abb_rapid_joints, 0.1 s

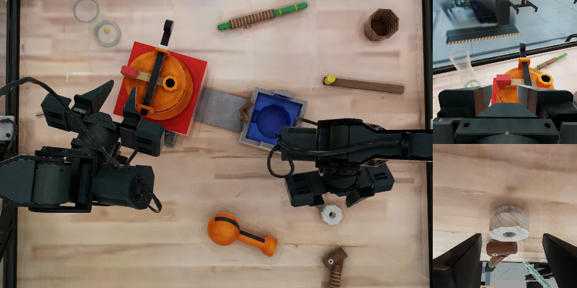R joints -3 101 49 -49 -39 73, -93 -220 45, -63 -10 -77, 16 -99 0, 51. L joints -5 86 59 -48 -58 110, 113 165 185, 83 -24 -51, -28 -96 0, 35. Camera -4 4 865, 4 1 -100, -1 -100 -1
T_ROB_R: MoveAbsJ [-2.7,101.4,49.3,-49.2,-38.9,72.9], vmax, fine, tool0;
T_ROB_R: g_MoveTo 51.2;
T_ROB_L: MoveAbsJ [-5.0,86.5,58.9,-48.3,-57.6,109.7], vmax, fine, tool0;
T_ROB_L: g_MoveTo 35.1;

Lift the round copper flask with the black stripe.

T_ROB_R: MoveAbsJ [-3.1,100.9,49.6,-50.0,-38.8,72.5], vmax, fine, tool0;
T_ROB_R: g_MoveTo 51.6;
T_ROB_L: g_MoveTo 35.9;
